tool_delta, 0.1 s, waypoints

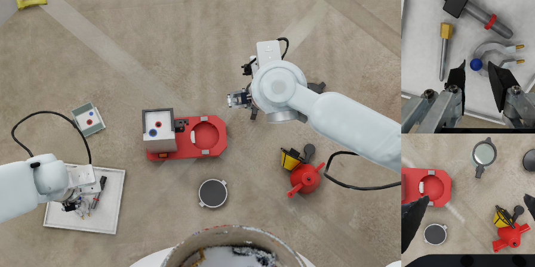R 127 1170 389, -3 97 26, 99 -1 13, 95. L -319 1410 195, 0 100 0, 22 0 -97, 23. Camera 1435, 0 97 25, 100 0 0

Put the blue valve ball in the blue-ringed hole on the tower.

R500500500500500500500 L500500499500500500477
